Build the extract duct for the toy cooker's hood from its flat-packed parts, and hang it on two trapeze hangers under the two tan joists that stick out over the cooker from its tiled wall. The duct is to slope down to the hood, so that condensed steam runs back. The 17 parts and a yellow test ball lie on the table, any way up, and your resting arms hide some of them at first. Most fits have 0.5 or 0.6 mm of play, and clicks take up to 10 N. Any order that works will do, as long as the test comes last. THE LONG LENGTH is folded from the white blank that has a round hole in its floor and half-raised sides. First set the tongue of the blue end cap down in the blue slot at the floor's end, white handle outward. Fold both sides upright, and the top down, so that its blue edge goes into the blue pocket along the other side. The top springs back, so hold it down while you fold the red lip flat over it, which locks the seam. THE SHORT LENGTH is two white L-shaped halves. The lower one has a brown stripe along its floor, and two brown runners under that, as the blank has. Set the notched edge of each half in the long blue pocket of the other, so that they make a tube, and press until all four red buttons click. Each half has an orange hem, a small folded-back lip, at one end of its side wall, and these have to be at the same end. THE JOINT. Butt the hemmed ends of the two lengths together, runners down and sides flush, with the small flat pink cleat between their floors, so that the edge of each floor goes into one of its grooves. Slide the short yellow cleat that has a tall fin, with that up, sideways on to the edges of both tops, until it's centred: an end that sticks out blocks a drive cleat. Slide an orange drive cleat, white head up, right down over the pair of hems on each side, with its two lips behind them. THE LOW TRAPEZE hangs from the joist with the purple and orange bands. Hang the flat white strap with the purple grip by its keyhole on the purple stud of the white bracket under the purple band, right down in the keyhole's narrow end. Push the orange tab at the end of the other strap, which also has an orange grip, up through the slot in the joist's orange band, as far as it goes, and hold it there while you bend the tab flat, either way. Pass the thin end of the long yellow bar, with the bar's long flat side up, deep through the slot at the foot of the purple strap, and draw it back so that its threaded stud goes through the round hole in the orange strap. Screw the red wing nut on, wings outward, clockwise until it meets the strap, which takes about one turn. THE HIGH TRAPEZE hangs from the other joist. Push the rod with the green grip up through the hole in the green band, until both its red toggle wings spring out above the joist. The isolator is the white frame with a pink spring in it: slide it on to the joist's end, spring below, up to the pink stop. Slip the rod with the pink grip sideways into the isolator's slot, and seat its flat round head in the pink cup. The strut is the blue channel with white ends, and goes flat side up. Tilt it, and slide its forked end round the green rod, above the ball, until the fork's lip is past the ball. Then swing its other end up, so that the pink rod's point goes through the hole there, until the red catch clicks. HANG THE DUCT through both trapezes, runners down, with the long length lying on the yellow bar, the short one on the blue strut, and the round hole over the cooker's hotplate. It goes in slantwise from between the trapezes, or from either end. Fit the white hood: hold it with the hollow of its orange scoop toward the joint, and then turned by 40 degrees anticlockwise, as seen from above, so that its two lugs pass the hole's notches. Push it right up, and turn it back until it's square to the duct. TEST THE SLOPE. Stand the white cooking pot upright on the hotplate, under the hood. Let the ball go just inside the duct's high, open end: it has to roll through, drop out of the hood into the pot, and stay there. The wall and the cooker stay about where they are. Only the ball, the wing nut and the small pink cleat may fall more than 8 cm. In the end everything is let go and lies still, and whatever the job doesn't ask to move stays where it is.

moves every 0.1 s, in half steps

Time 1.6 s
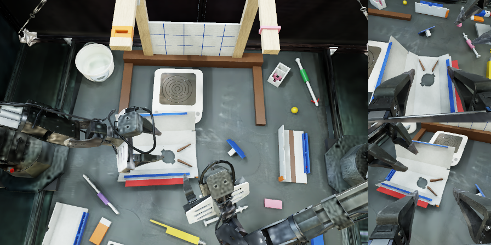C569 R507673285461549578591505542061 L485677301583555504512490401060

R530480501495488491500 L499480490498504510500
R558460503489476481500 L501460483493514519500
R544454502488482489500 L505458485491510514500
R518468500493492501500 L507468496497498505500
R534466500492486494500 L497450484499504511500
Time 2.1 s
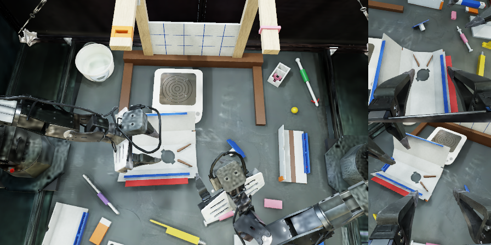C569 R514669286458556571585497552061 L484674298576565496508485401060

R561450500487476485500 L489422469501514523500
R567440500484474485500 L477406467505522527500
R562446501484476485500 L468410469504520526500
R554456501485480486500 L465420472500518521500
R554458504487482488500 L462422475500516518500
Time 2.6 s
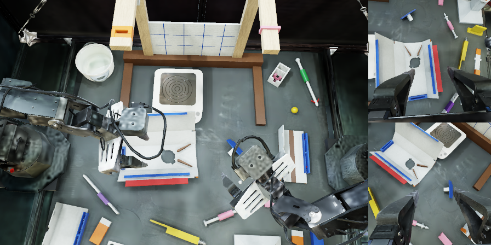C569 R528659285455569557572491569061 L477660292559580488498487401060

R553458507488482486500 L458422479500514518500
R552458505488482486500 L457424481503512516500
R551460506487482488500 L451428487504510517500
R552462505485482486500 L447430491504508517500
R553460507487482485500 L444428493504508517500
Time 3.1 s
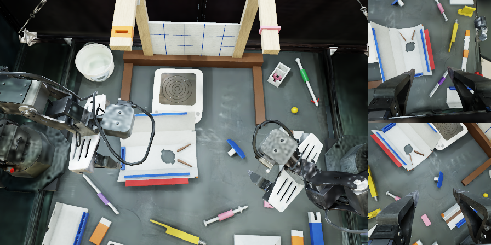C569 R540650286456578543558488581061 L465647289543589485491488401060

R552460502487482485500 L441430499507506518500
R551458501487482488500 L439430503507504518500
R548456501487482488500 L437432504507502518500
R527468500489490494500 L459452501505500509500
R526466499489490494500 L458454507505498509500
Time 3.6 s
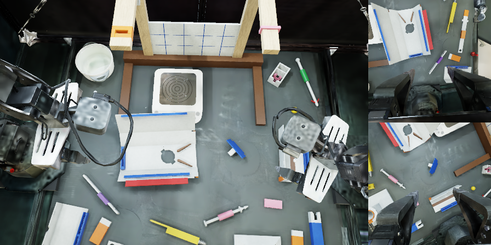C569 R551644287461586532544488589061 L452636290530595489490492401060

R534460500488486489500 L450450509508498512500
R541452499487482488500 L440442513509496513500
R526462499489490494500 L458458507507498508500
R527464498489490494500 L458458510507496508500
R533460498489484491500 L449452515508492512500
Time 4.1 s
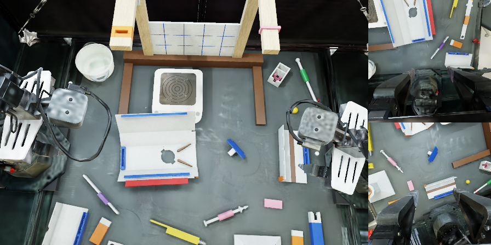C569 R560638287467592521531489594061 L441628292520598495492497400060

R541454499488482489500 L438444517509492513500
R526464499491490492500 L457460511507494508500
R530462498489488491500 L481478506
R537458497488482489500 L497488503
R541456499488484489500 L503492500
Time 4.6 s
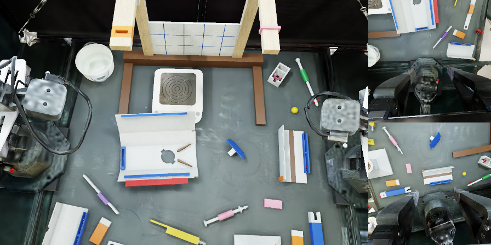C569 R570630288475596511517493598061 L434622294515599499495500400060

R524468497492490494500 L503492500
R516474497492492494500 L503492500
R515474495492492494500 L503496500
R516474497493492495500
R511476498493494498500
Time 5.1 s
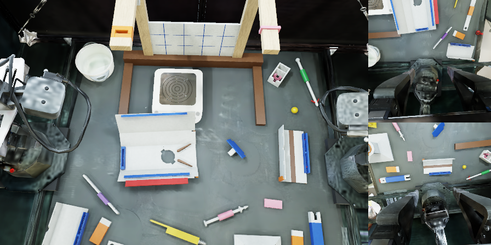C569 R577626288481598505509496600061 L434622294516599499495500400060

R509478498493494498500
R506480498495494497500
R503482497496496498500
R503484497496496498500
R503484497496496498500
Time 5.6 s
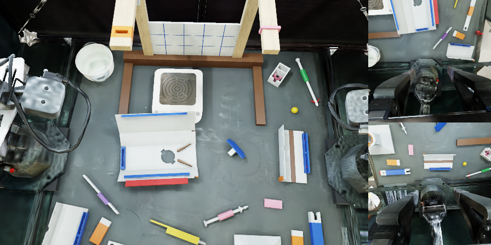C569 R580623288484599502505498600061 L434622294516599499495500400060

R499488498
R495490497
R490492495
R490492498
R489492496
R489492496
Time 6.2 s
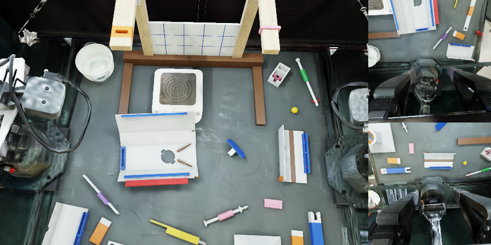C569 R581622288484599502504499600061 L434622294516599499495500400060

R490496498
R494500500
R496498498
hold
hold
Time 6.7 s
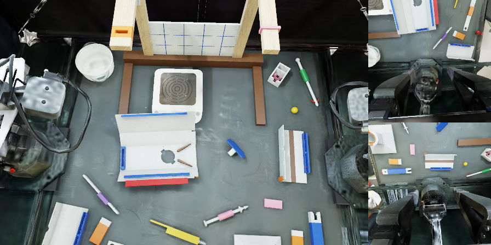C569 R580622288484599501504500600061 L434622294516599499495500400060

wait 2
L501530492500510500492
L504556483499518498492
L503578479499522498500
L504584478499524498492
L503586479499524498492
